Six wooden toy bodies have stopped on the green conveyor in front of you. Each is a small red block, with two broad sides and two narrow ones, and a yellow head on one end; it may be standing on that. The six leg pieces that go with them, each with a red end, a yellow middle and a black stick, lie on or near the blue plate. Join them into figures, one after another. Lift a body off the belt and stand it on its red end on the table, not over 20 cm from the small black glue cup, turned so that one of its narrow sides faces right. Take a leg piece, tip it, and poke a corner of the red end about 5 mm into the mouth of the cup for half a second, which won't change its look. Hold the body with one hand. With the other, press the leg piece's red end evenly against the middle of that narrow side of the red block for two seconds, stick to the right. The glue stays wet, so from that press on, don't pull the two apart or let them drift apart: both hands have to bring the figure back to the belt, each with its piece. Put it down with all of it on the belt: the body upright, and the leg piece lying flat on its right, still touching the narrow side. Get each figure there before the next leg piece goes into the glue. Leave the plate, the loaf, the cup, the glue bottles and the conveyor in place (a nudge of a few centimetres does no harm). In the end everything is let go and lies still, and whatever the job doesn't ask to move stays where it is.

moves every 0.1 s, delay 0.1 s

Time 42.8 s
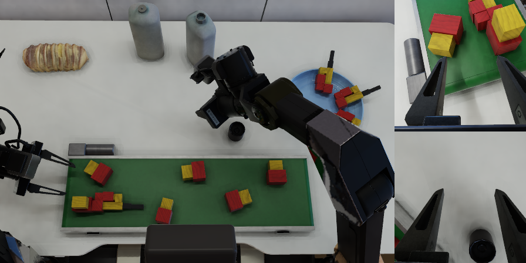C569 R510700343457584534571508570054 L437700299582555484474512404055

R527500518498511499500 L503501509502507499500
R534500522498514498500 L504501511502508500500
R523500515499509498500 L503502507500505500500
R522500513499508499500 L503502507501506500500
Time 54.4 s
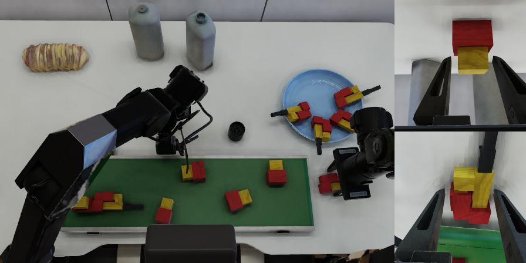C569 R580716301488599499511501401052 L486709349499582558400500499046

hold
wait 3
R500494500 L500497498
R501488500 L500495497
R503479501502498500500 L500490493
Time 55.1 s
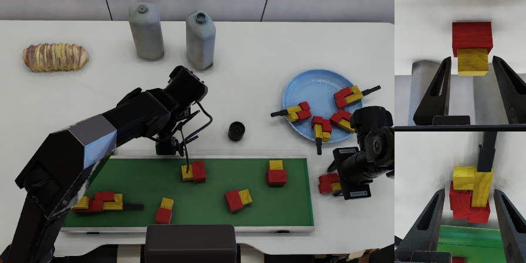C569 R580715301488599498512499401052 L486709349499582557400499499046

R504473502504495500500 L501485490
R505478502507490501500 L501479488499499498500
R506486502509486501500 L500477489498497496500
R505494501510486501500 L500481493496494494500
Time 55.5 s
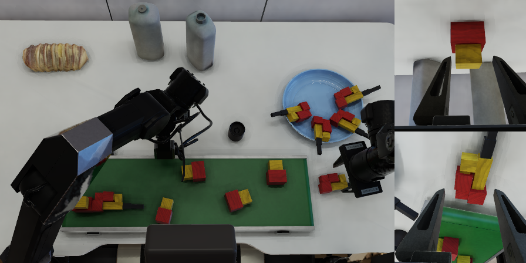C569 R582707301488599504527507404052 L485704344499584554400501497046

R504498500510485501500 L500487496494493493500
R504500499510485501500 L499494500493492492500
R504500500510485502500 L496498502493491493500
R504501500510485502500 L495501503493491493500
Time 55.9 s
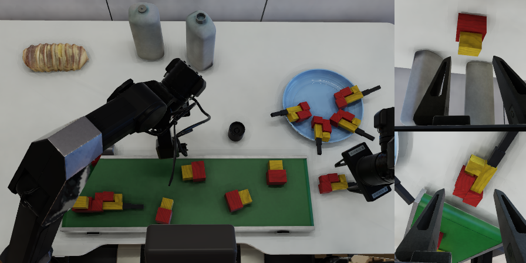C569 R583706302483598514550521416052 L485700343504588547402511486046

R505501500510485501500 L496502503492491493500
R505501499510485501500 L495501504492491493505
R505501499510485501500 L496501504493491493505
R505501499509485501500 L496503504492491493500
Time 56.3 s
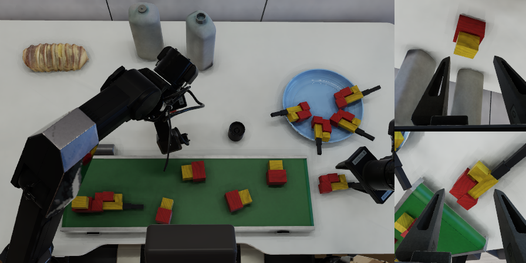C569 R584706302477595523568532435052 L484700343509592538406520473050

R504501500509486502500 L496503503492491493500
R504501500510486502500 L495503504492491493500
R505501500510485501500 L496503503492491493500
R505501500509485501500 L496502504492491493500
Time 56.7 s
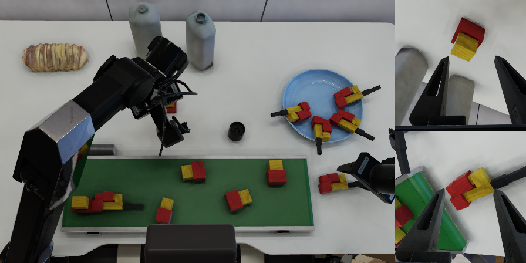C569 R586706302469590529581541459052 L484700343515595529412526459051

R505501500509486501500 L496503504492491493500
R505502499509485502500 L495503504492491493500
R504502499509485502500 L495504503492491493500
R504502499508486502500 L495503503492491493500
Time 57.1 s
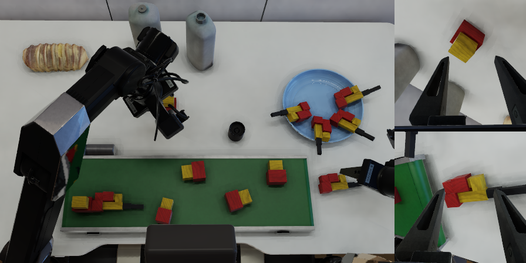C569 R587706303460585534588546487052 L483700344523595520421530446051

R504502499508485502500 L495503503492491494500
R504502499508485502500 L495503504492491494500
R505501500508486502500 L496504504492491493500
R505501500508485502500 L495504503492491493500
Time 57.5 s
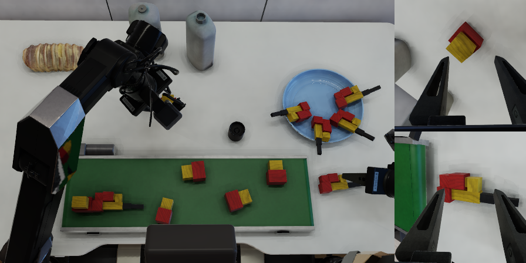C569 R588707302451580533587547515052 L482701345531594513431531434051

R505501500508485502500 L495504503492491493500
R504501500508485502500 L496503503493491493500
R504501500508485502500 L496504504493491493500
R504501500508485502500 L495504503492491493500
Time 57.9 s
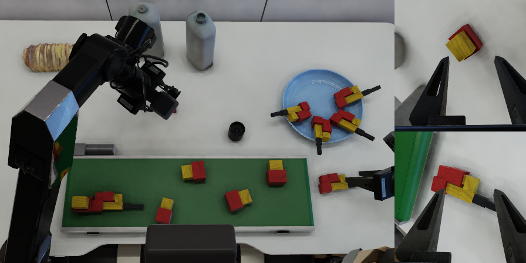C569 R589707302443576531580545539052 L482701345538592508442531425051

R505501500508485502500 L495503503492491493500
R505501500508485502500 L495504503492491493500
R504501501508484502500 L496505503492491493500
R504500501508484502500 L495505503492490493500
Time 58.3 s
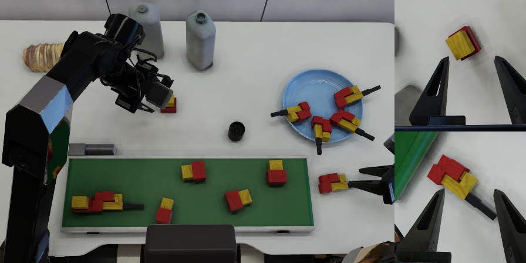C569 R590707302434571524565539566052 L481702346549587502456527414051

R504500500509484502500 L495504503492491492500
R505501500509485502500 L495503502493491492500
R505501500508485502500 L495503503493491493500
R505501500508484502500 L495502502492491493500
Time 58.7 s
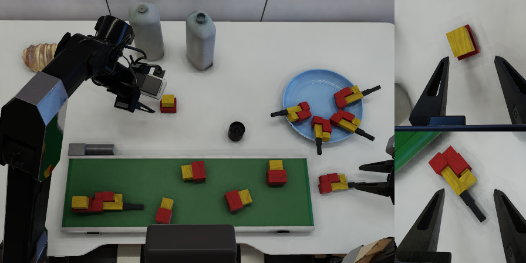C569 R592707302427566516545529584052 L480705346558582499470520407051

R504501500508484501500 L495502503493491493500
R504501500508484501500 L495503503493491493500
R504501500508484501500 L496503502493491493500
R504501501508484502500 L496503503493491492500
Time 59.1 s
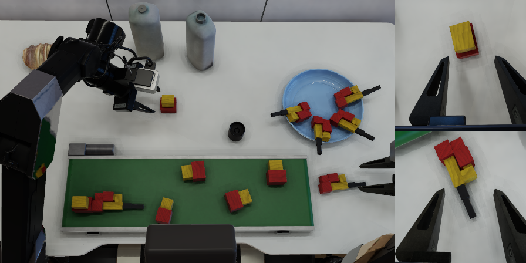C569 R594708302423564507523518596052 L479706347566575498484512402051

R504501501509483502500 L495503502492491492500
R503501500509483501500 L495503502493491493500
R503501500508483501500 L495503502493492493500
R502500500506486501500 L496502501495494495500
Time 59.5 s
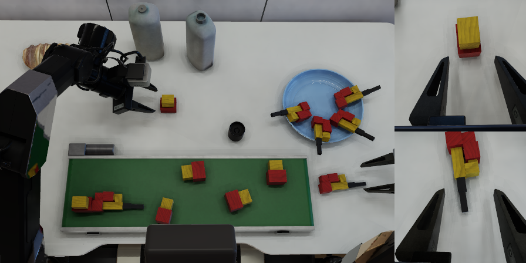C569 R595708301422562496499504600052 L478707348574567499496503400051

R502501501505489501500 L496502502497495497500
R501500500503494500500 L498500501499498498500
L499498501
L499498501
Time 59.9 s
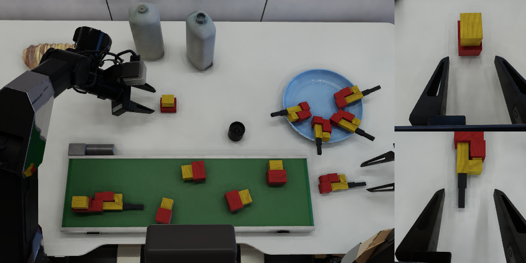C569 R596708302422562492489500599052 L477708348576565500500500400051

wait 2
R494503500
R490507499
R485511499499500500500
R483512498
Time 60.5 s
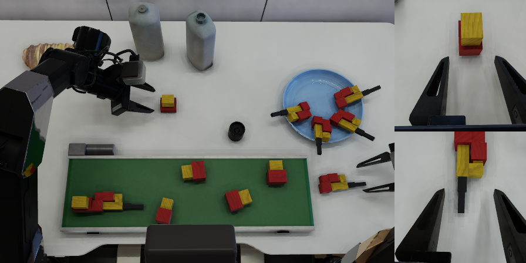C569 R593711302422562491489500599052 L477708348576564500500500400051

R484511498
R486510498
R489508498
R490507498
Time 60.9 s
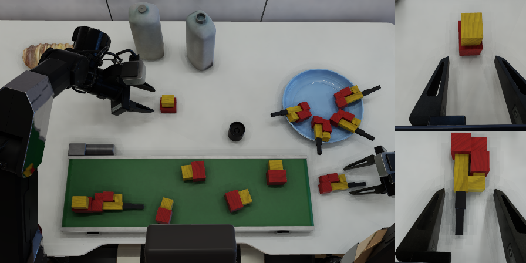C569 R587715301422562490488501599052 L477708348576564500500500400051

R492505499
R494503499
R497502500
hold
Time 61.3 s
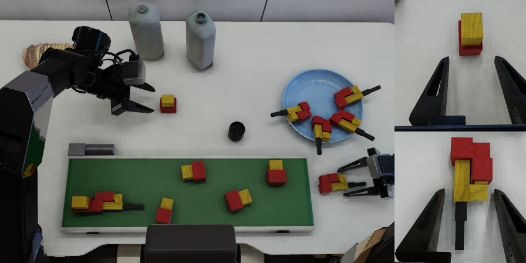C569 R585716301422562490488501599052 L477708348576564500500500400051

R499500500500501500460
R499500500499501500460
R500500500500500500463
R500500500500500500470
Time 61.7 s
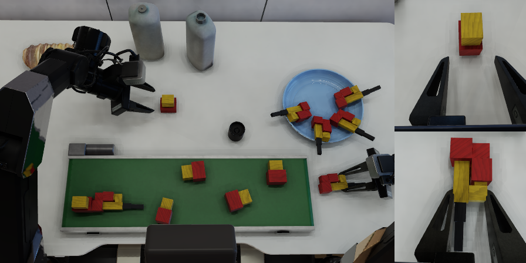C569 R585716301422562490489501599031 L477708348576564500500500400051

R500500500500500500470
R500500500500500500470
R500495500
R500489500
R497478502501500499490
R495470504502499498490
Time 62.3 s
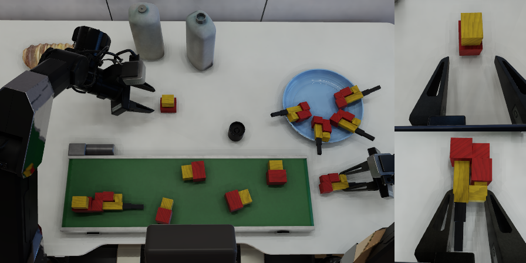C569 R585712301422562490489502599031 L477708348576564500500500400051

R484464510506498494490
R474462516509498491490
R465462519513495488490
R461464521514494487490
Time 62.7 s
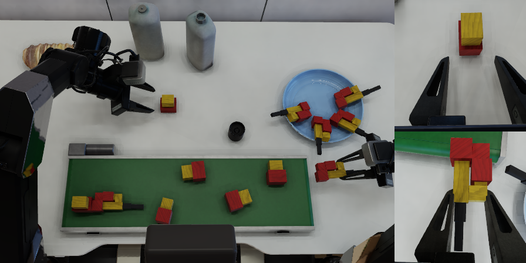C569 R578700305428569494488496599031 L477708348576564500500500400051

R463471521514494488490
R467478518512494490490
R470482517511495491490
R469486518511496490490
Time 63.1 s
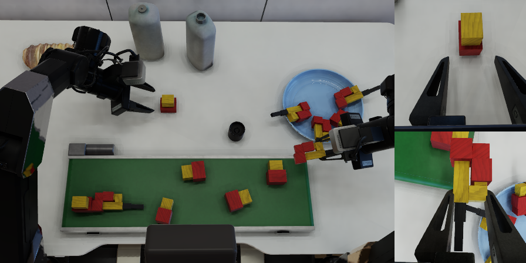C569 R564690313440580502482484597031 L477708348576564500500500400051

R468487518511496490490
R469488516511495492490
R469493517510495491490
R468497518510496490490
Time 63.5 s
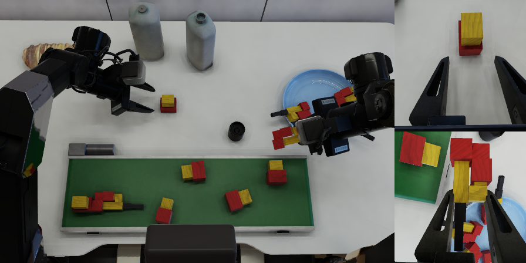C569 R552686320453587513474473593031 L477708348576564500500500400051

R469498516510496492490
R471503515508496492490
R474505514507496493490
R476505512506496494490
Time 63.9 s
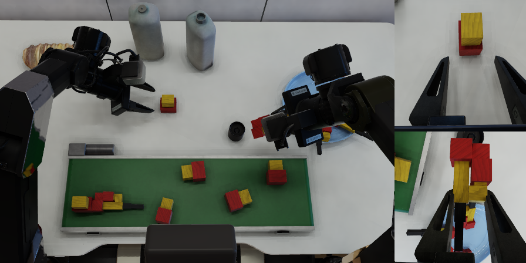C569 R541686327462590522467465588031 L477708348576564500500500400051

R482504509505498495490
R486502508504499496490
R489503506503499497490
R491504505503499498490
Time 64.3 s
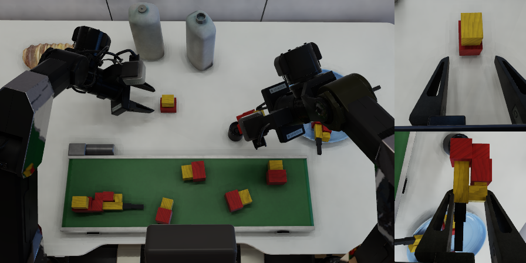C569 R536688329467591525463463585031 L477708348576564500500500400051

R492504505502499498490
R494504504502499498490
R494504504
R494504504502500498490
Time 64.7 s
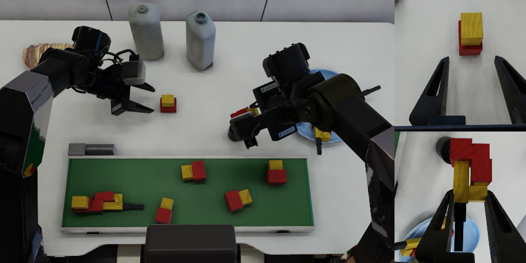C569 R532689331469591528461461583031 L477708348576564500500500400051

R494504503502500498490
R496503502
R499501501
hold
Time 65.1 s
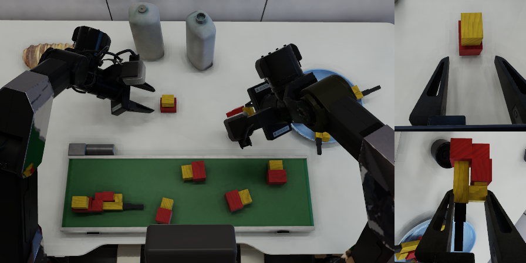C569 R531690332470591530460460583031 L477708348576564500500500400051

hold
R504506502
R507511504500500498490
R506509502
R505509503
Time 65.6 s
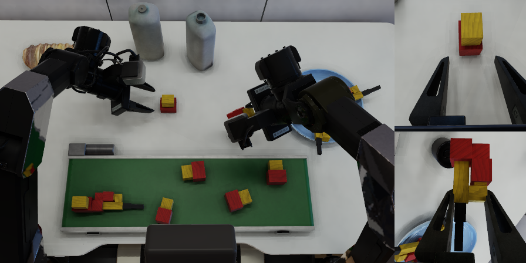C569 R532692332471591529459460582031 L477708348576564500500500400051

R504510503
R505510502
R505509501
R504507502500500499490
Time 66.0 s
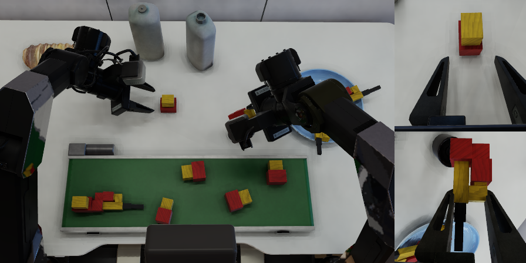C569 R533696333471591530459460582031 L477708348576564500500500400051

R503507501
R502508501
R502507500
R502504501
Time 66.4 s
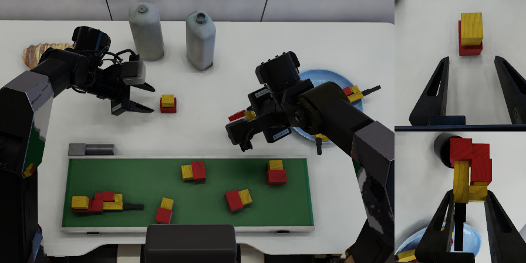C569 R533698333472591529459461582031 L477708348576564500500500400051

R502501501
R502501501
R502500501
hold
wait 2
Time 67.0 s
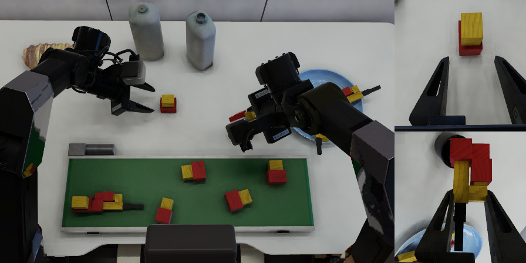C569 R533699333472591530459461582031 L477708348576564500500500400051

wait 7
R500495500
R500488500
R496483503499501503490
R492482506497502506490
R486496511493505510490
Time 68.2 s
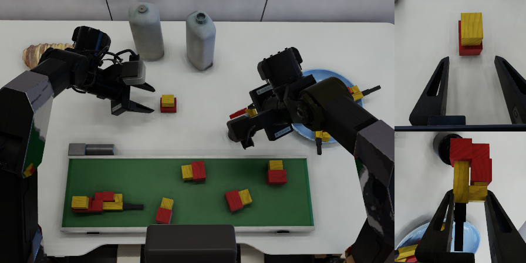C569 R532693334469591528461461583031 L477708348576564500500500400051

R482512514489506512490
R480521515487506513490
R480522516487506514490
R480520516487507515490
